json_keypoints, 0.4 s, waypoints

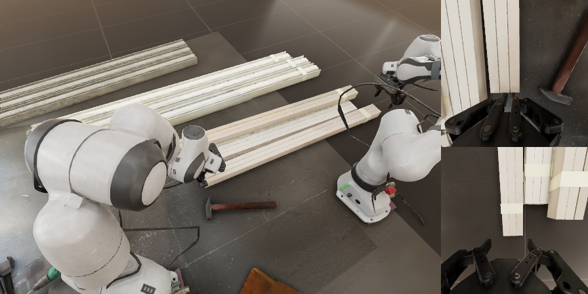R 297 -857 93, -1 -2 -100, 100 -4 -1, 88. L 297 148 35, 0 1 -100, -100 2 0, 15. Camera -158 260 979, 51 -23 -83, -42 -91 0
{"right": {"points": [298.6, -854.2, 212.8, 243.5, -855.0, 93.3, 351.4, -859.1, 92.4]}, "left": {"points": [296.8, 146.4, 154.5, 279.6, 147.9, 34.5, 314.3, 147.3, 34.5]}}

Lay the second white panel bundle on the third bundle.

{"right": {"points": [301.4, -860.3, 209.6, 246.7, -860.3, 89.9, 354.9, -862.3, 89.3]}, "left": {"points": [294.2, 125.4, 152.5, 276.7, 126.4, 32.6, 310.8, 125.4, 32.4]}}
